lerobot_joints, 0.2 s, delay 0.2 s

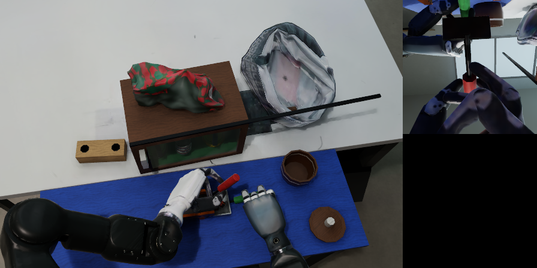R joints -2 -6 17 -13 -100 2 4, 429 -114 29, 50 51 -70, 62 36 70, 15, tips -74 91 151, -80 131 160, -83 101 130, -110 121 131, -97 103 84. L joints -80 30 -107 -20 -75 10 66, 426 -46 130, 4 -99 -11, 100 3 6, 16, tips 65 100 153, 69 141 158, 74 111 130, 101 133 132, 88 112 84. Camera 140 38 957, 46 -5 -89, -11 -99 0
{"right_j1.pos": -1.9, "right_j2.pos": -6.2, "right_j3.pos": 17.1, "right_j4.pos": -12.6, "right_j5.pos": -99.6, "right_j6.pos": 2.4, "right_j7.pos": 4.3, "right_grip.pos": 18, "right_thumb_x.pos": -74.0, "right_thumb_y.pos": 91.4, "right_thumb_z.pos": 150.5, "right_index_x.pos": -79.9, "right_index_y.pos": 131.3, "right_index_z.pos": 159.6, "right_middle_x.pos": -82.8, "right_middle_y.pos": 101.3, "right_middle_z.pos": 129.7, "right_ring_x.pos": -110.3, "right_ring_y.pos": 120.9, "right_ring_z.pos": 130.8, "right_little_x.pos": -96.5, "right_little_y.pos": 103.3, "right_little_z.pos": 84.4, "left_j1.pos": -80.2, "left_j2.pos": 29.7, "left_j3.pos": -106.6, "left_j4.pos": -19.8, "left_j5.pos": -74.8, "left_j6.pos": 10.4, "left_j7.pos": 66.4, "left_grip.pos": 19, "left_thumb_x.pos": 65.0, "left_thumb_y.pos": 100.5, "left_thumb_z.pos": 153.4, "left_index_x.pos": 68.5, "left_index_y.pos": 140.7, "left_index_z.pos": 158.2, "left_middle_x.pos": 73.8, "left_middle_y.pos": 110.8, "left_middle_z.pos": 130.0, "left_ring_x.pos": 101.3, "left_ring_y.pos": 133.0, "left_ring_z.pos": 132.4, "left_little_x.pos": 88.5, "left_little_y.pos": 111.9, "left_little_z.pos": 83.8}

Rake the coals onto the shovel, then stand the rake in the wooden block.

{"right_j1.pos": -1.1, "right_j2.pos": -7.1, "right_j3.pos": 15.8, "right_j4.pos": -11.8, "right_j5.pos": -96.9, "right_j6.pos": 2.5, "right_j7.pos": 1.5, "right_grip.pos": 0, "right_thumb_x.pos": -74.0, "right_thumb_y.pos": 91.4, "right_thumb_z.pos": 150.5, "right_index_x.pos": -79.8, "right_index_y.pos": 131.0, "right_index_z.pos": 159.5, "right_middle_x.pos": -82.8, "right_middle_y.pos": 101.3, "right_middle_z.pos": 129.6, "right_ring_x.pos": -110.3, "right_ring_y.pos": 120.9, "right_ring_z.pos": 130.8, "right_little_x.pos": -96.5, "right_little_y.pos": 103.3, "right_little_z.pos": 84.4, "left_j1.pos": -83.9, "left_j2.pos": 32.0, "left_j3.pos": -108.1, "left_j4.pos": -22.9, "left_j5.pos": -69.6, "left_j6.pos": 11.5, "left_j7.pos": 68.8, "left_grip.pos": 0, "left_thumb_x.pos": 65.0, "left_thumb_y.pos": 100.2, "left_thumb_z.pos": 153.5, "left_index_x.pos": 68.5, "left_index_y.pos": 140.8, "left_index_z.pos": 158.3, "left_middle_x.pos": 73.7, "left_middle_y.pos": 110.7, "left_middle_z.pos": 129.9, "left_ring_x.pos": 101.3, "left_ring_y.pos": 133.0, "left_ring_z.pos": 132.4, "left_little_x.pos": 88.5, "left_little_y.pos": 111.9, "left_little_z.pos": 83.8}
